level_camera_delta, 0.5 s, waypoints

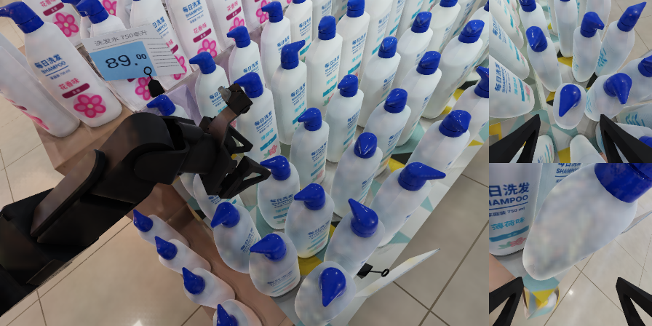R 22 463 -7, 37 60 71, 91 -39 -14, 99. L -53 324 234, 64 72 28, 42 -2 -91, 63. Camera 597, -17 80 57, 98 21 0

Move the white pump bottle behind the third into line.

L540556518500501502502
